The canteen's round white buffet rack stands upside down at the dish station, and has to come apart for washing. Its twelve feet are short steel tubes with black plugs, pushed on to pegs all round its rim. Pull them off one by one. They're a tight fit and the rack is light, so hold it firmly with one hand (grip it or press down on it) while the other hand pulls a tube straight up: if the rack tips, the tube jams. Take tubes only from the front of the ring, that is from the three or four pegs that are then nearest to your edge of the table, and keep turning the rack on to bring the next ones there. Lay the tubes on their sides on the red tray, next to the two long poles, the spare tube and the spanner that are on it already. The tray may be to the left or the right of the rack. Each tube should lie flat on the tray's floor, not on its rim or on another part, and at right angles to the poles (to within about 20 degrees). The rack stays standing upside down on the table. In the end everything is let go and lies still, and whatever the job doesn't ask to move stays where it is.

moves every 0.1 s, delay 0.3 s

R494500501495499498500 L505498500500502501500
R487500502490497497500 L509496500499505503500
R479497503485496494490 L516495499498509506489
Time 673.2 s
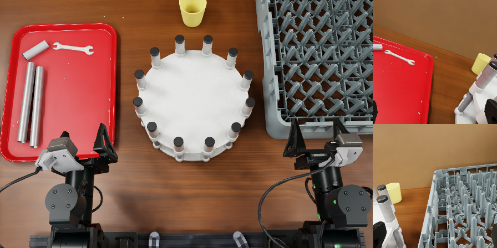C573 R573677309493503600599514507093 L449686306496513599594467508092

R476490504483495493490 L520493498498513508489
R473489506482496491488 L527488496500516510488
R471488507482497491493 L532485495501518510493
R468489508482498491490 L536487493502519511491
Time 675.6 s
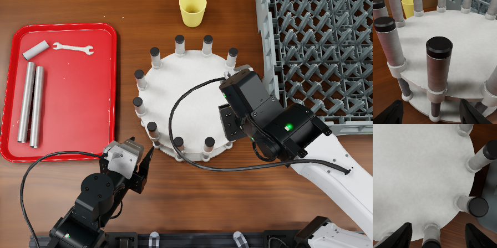C573 R531680314487588547595498530048 L481694299543536583589499454050

R493496501 L505481501505502498500
R494497500 L504485501504502498500
R496499500 L502492501
L501497500
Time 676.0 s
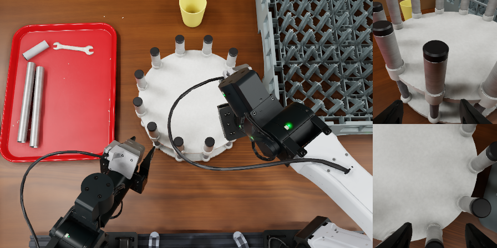C573 R530679314486588546595499530048 L482691299544534583588499453050

hold
hold
hold
hold
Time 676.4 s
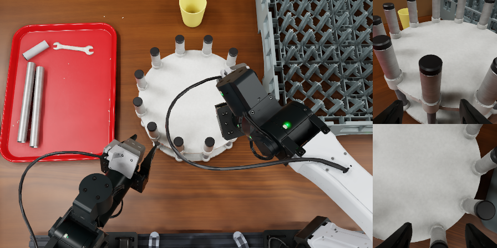C573 R529679314485588546595500531048 L483690299546532583588499452050

R494507504497502500500 L500499502
R487514508493504499500 L501500504
R480524512486508498500 L502502506499499500495
R477528513481511497500 L502505507498499501495
R474529515479513498500 L502506507
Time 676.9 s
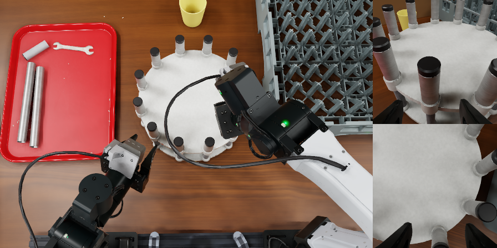C573 R528680315486588545595500530048 L483689300547531583587499451050

R472528515480514499500 L502505507
R471527516480514499500 L501505507
R472527516479514499500 L501506507
R474526515483513500500 L502506507
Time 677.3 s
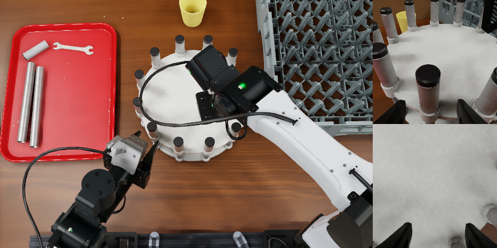C573 R520690320496597523598499519048 L485689302547531583587499451045

R478524514486511500500 L502506507
R488517508492508501500 L501506507
R496512505496505501500 L501505507
R502509502498503501500 L502505508
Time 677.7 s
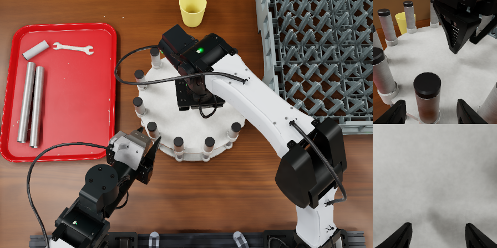C573 R510699325501600503600498507048 L486689304547531583587499451045

R503510502 L502505508
R504512502 L501505506
R507515499 L499504504
R510519496498502498500 L499502503500499501486
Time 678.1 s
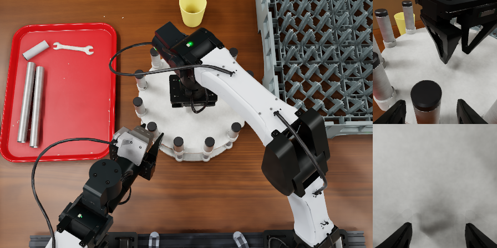C573 R508701326500600500600500505048 L487690307547531583587499451045

R511520495498502498500 L499501503500499500486
R513521493498502498500 L498502502499499500472
R515529490497501497500 L498502501499499500478
R518540487496501496500 L499502499499500500488
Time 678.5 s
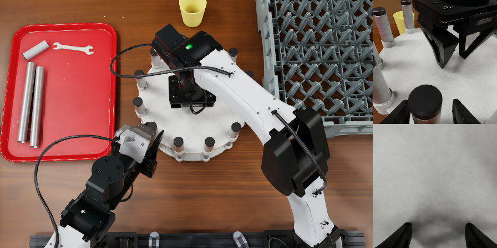C573 R508703326499600501600501504048 L488691308547531583587499451035

R521552483494501495500 L500501499499500500488
R521552483492501493500 L500501499499500500488
R520550484490501491500 L500502499
R520550485488501490500 L501497501501500500490
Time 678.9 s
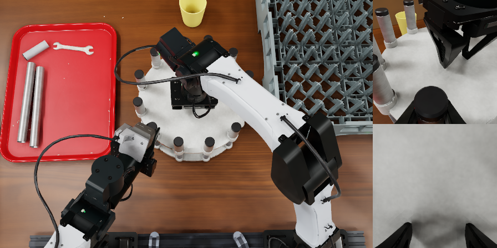C573 R508703326494600507600506504048 L487691308546531583588499452022

R520550485488501490500 L501491502503500499490
R519550485488501490500 L502483504505500497490
R519551484488501490500 L502477505506500497490
R519550484488501490500 L503477505506500497490
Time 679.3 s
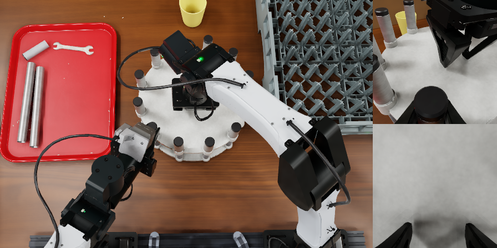C573 R508703326491599510600508504048 L487691308546532583588499452022

R520551484488501490500 L503472505506500496490
R520550485488501490500 L502468505507500496490
R520550485488501490500 L502465505507500496490
R519550484488501490500 L503462505508500495490
R519550484488501490500 L503463505509500495490
R519550484488501490500 L502462504509500495490
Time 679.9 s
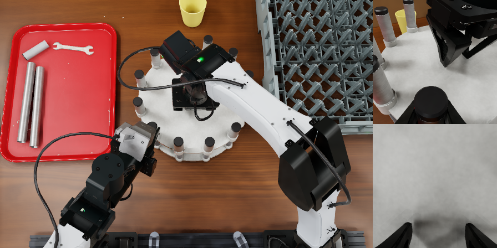C573 R508703326491599510600508504048 L487690308545534582588499452022

R520551485488501490500 L502460504509500495490
R520550485488501490500 L502458504509500495490
R520550484487501490500 L502461504509500495490
R519550484487501490500 L501465504509500495490
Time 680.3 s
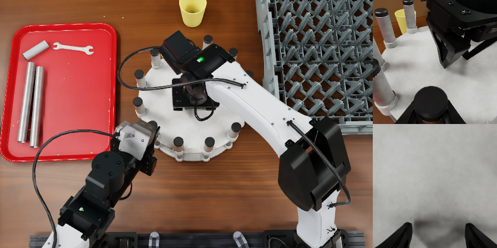C573 R508703326491599510600508504048 L487688308545534582588499452022

R519550484487501490500 L500485501504499498490
R519550484488501490500
R518550484488501490500
R519550484487501490500
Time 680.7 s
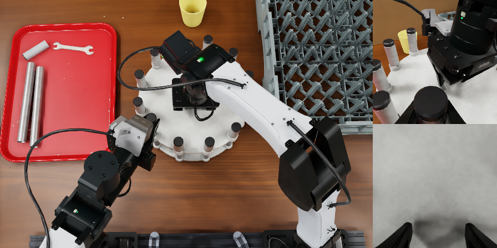C573 R508703326491599510600508504048 L488678309547525584587499451022

R519551484487501490500
R519550484487501490500
R519550484488501490500
R519550484488501490500
R519550484487501490500
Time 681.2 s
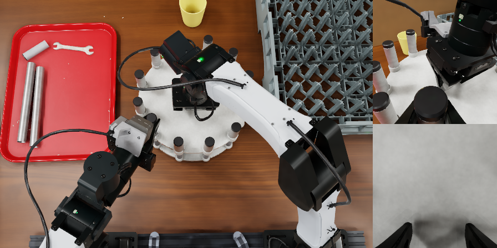C573 R508703326491599510600508504048 L488678309547525584587499451022

R519551484487501490500
R519550484488501490500
R519550484487501490500
R519551484487501490500 L496502500497503505490
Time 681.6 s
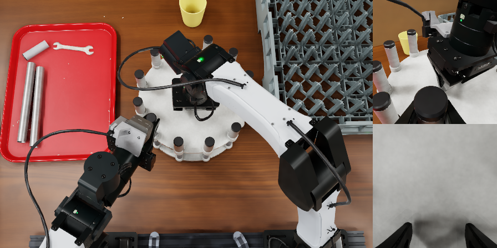C573 R508703326491599510600508504048 L488678309547525585588499452022

R519550484488501490500 L493504500493506511490
R519550484488501490500 L489501500492510515490
R519550484487501490500 L490494500493514516490
R520551484487501490500 L488498499492517518490
R519550484487501490500 L487501498492519518490
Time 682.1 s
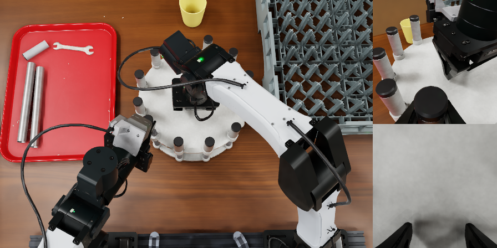C573 R508703326491599510600508504048 L484681309544538581587503452022

R519550484487501490500 L484502498493520518490
R519550484488501490500 L482502498493521518490
R519550484488501490500 L479503499494521518490
R519551484487501490500 L476504500495521518490
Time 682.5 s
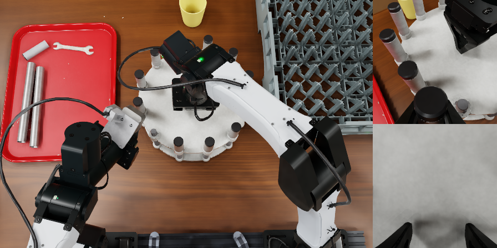C573 R508703326491599510600508504048 L476684309541560568581511442022

R519550484487501490500 L473507500494521519490
R519550484488501490500 L471507501494521519490
R519550484488501490500 L468510503494520519490
R519550484487501490500 L465512503494519519490
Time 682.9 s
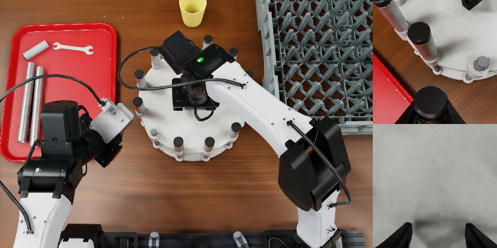C573 R508703326491599510600508504048 L466688307536578551568515428022

R519550484487501490500 L462515502492518521490
R519550484487501490500 L460517501491517522490
R519550484488501490500 L459520500491517522490
R519550484487501490500 L457522499490516522490
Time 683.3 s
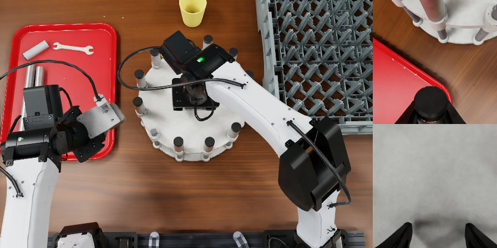C573 R508703326491599510600508504048 L455693307528589535552516416022

R519550484487501490500 L457523498488515522490
R519550484488501490500 L458524498487515522490
R519550484487501490500 L459526497487514522490
R519551484487501490500 L459528496487514522490
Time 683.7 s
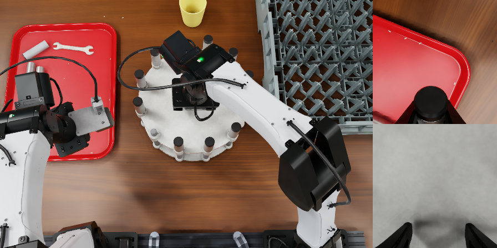C573 R508703326491599510600508504048 L443700308511597522535516408022

R519550484488501490500 L461530497487513522490
R519550484488501490500 L464532495486512522490
R519550484487501490500 L475524492488509516490
R519551484487501490500 L481525489488508514490
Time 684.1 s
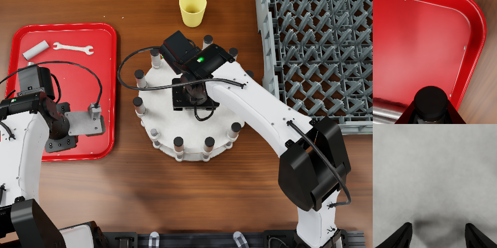C573 R508703326491599510600508504048 L433707308494599510520511403022

R519550484487501490500 L486526489489508513490
R519550484487501490500 L489528489489507511490
R519550484488501490500 L494527487490505507490
R519550484488501490500 L496523489493503504490
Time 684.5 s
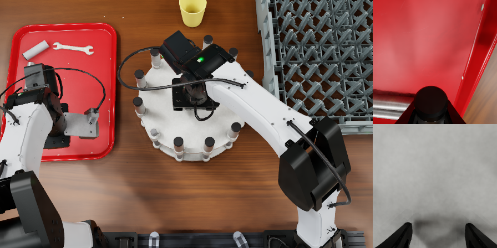C573 R508703326491599510600508504048 L424714309476597503509505401022

R519551484487501490500 L499521489494502502490
R519551484487501490500 L501519489495501500490
R519550484487501490500 L502518489495501500490
R519550484488501490500 L502518489496501499490
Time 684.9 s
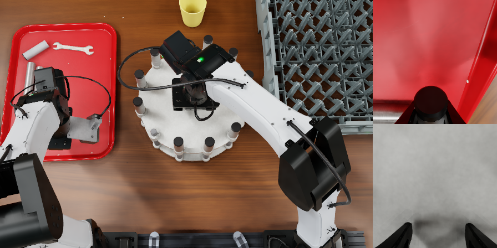C573 R508703326491599510600508504048 L422719309470595500506501400022

R519550484488501490500 L502519489496501499490
R519550484487501490500 L502518489495500499490
R519550484487501490500 L502515489495500499490
R519550484487501490500 L502512490496500499490
